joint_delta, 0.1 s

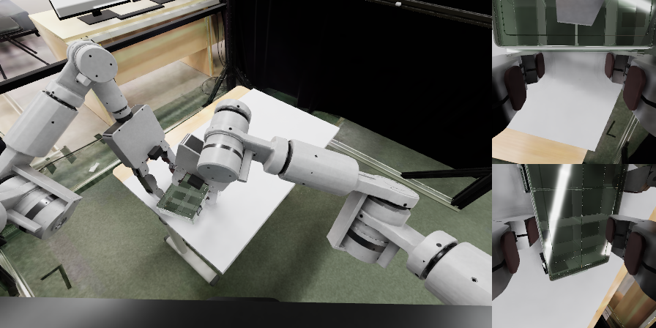R joints 158 -115 19 66 47 -84 105, 496 177 48, 24 35 -91, 35 84 42, 101. L joints -136 -82 125 -86 -48 115 63, 531 270 27, -9 -22 -97, -93 36 1, 101. Torso joints 183. Base. Head 0 50. Camera 60 -1 717, 64 0 -77, 1 -100 1

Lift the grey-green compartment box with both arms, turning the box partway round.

R498504500508498503504500 L497502495504492500507500 E500499
